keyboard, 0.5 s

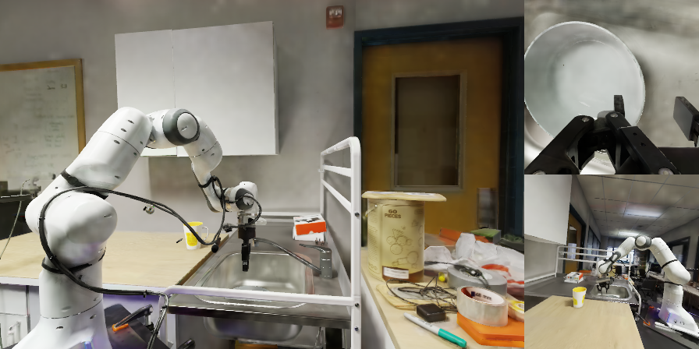R -73 420 1013, -3 97 -24, 0 24 97, 50. Camera 557, 0 4 100, 100 1 0

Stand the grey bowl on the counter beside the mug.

> r2
